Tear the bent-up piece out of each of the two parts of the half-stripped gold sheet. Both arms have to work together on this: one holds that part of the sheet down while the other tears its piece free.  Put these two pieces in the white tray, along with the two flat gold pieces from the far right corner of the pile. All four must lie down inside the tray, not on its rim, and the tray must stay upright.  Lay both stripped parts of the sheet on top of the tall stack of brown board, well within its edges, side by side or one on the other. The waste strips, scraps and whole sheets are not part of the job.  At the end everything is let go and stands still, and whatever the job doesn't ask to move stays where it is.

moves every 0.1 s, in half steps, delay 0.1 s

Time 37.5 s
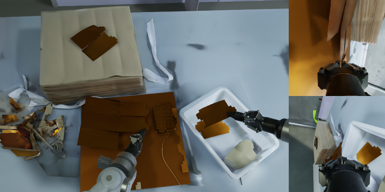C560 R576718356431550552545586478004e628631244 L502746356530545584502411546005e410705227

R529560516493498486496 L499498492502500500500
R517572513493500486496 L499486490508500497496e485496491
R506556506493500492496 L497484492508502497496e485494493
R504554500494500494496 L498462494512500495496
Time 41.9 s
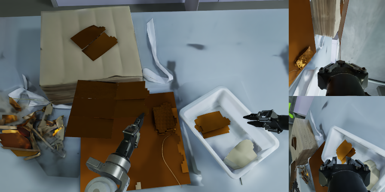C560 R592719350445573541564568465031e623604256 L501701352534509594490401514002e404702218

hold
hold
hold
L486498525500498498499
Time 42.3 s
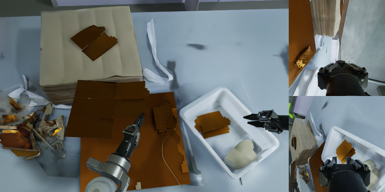C560 R592719350445573541564568465031e623604256 L501701352534509594490401514002e404702219

L472496550
L465496565500498500499
Re489486519 L465502565500496500499
Re486484523 L464502563
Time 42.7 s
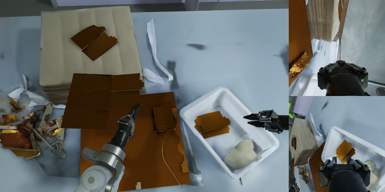C560 R592718350445572542564569465031e622603257 L493699365532508594488402513002e404702224

R502504498 L481504536
L479502538
L476502550500498500499
L461498567
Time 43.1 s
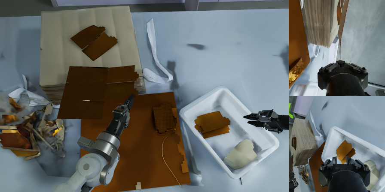C560 R592719350445573541564568465031e621601259 L488698373530508595488401512002e404703229

Re485484521 L481504538
Re484484521 L479504540
L476504550498498498499
L461500565
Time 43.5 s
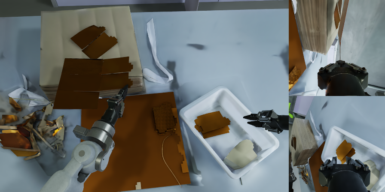C560 R592719350445573541564568465031e619600261 L483698383529507595487401511002e404703235

L481504538
L479504538
Re489488517 L474504550500498500499
Re487488517 L461500567e515500537
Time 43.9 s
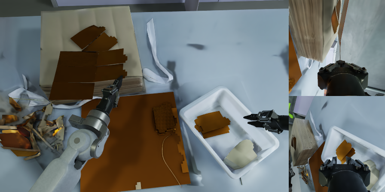C560 R592719350445572541564568465031e619599261 L477697395528507596487401511002e405702242

L479506540
R482500499502498496505 L479506538498498498499
R462500499505498490505 L476504550
R446500496505496490500 L465498565500496500499
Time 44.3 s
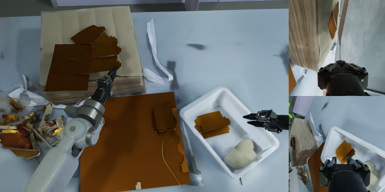C560 R590719351449574543567566467035e618597262 L472697403527506596486402511002e406702248

R461500493 L477504538
R455502493503496492508 L485506539
R441506494507496483508 L486504555
R417502490507494483506e503486486 L475500570500498498499
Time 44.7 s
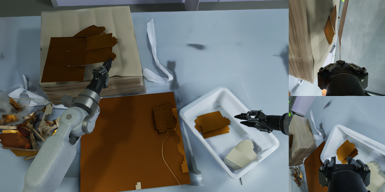C560 R579720351456578545575559472042e617594261 L467696415525506597486401510002e408700256

R445500490501496492500e513504479 L485506541
R443496494504496494508 L499510542
R438504497507496485508 L508508558
R415504490507494483505e496498506 L507506572496500500499
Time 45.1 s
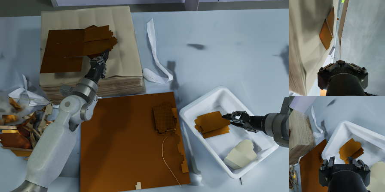C560 R569721351463580548582552476050e618593259 L465695426524506597486401510002e411698265

R445502488503496492500e508510493 L505512542
R443502488504496494508 L515514541
R439508492505496486508 L524516554496500500499
R415506488505492484505e486506531 L527510568
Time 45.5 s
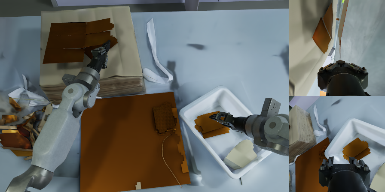C560 R560721351469581550586546479057e617593261 L467696436523508597486402511002e415694274

R417508486507492481509e488514531 L522522553490502503499
R413508486507492483508 L515540535482502505499
R413510484505492484506 L512538527480500505499
R417510484505492484509e464512557 L511532515486500503514e500480526
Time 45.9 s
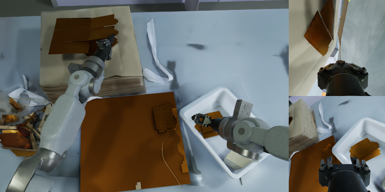C560 R546722351479581555592535484065e612594270 L469701445523517596489403520002e420689283

R417512484505492482508e464522557 L508530505492502503507e493486517
R417512486505494484505 L502534502494502504500
R417522488507492481510 L504526502
R423534490507492479509 L506518500498500500505
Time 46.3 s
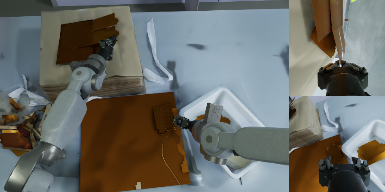C560 R532723351489580559597522488074e602597282 L470705446523521595490403524006e420687286

R429538491505490482507e427536572 L508518497498500498506
R448550500505492482511e438550561 L508514497498502500527
R468560506505496486509 L506510496498502500524e486494503
R476560504503496488506 L506506498500502500516e484492505
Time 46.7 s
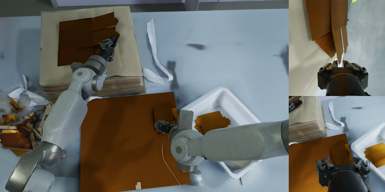C560 R521732352497578563599509494089e588604295 L470707446523521595489404524032e420687287

R484550505503496490500 L504502498
R492532501502496494500 L506504498
R496528498500498494506 L504504498
R498528500500498494506e491528509 L504502498
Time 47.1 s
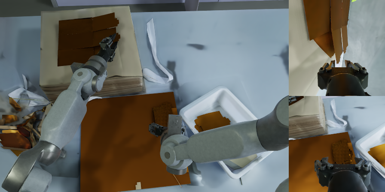C560 R520737354500577564600505495091e583609299 L470707446524521595490403524034e419686287

R496530498e494534506 L504502498
R498526496500500496500
R496520498 Le488492505
R492520497e494520504 Le486492505
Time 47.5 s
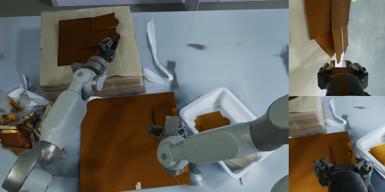C560 R519741355502576565600502495095e582614300 L471708446524522595490404525034e418686287

R496520498500496498500e500522502 L496496502
R498520496 L498496502
R498518496500498496500
R498512496
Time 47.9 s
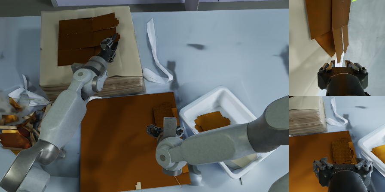C560 R519743355502576565600500496095e581617301 L471707446524521595490403524034e417685288

R496510494e500510500
R500508494e504508500
R499508492
R498508494
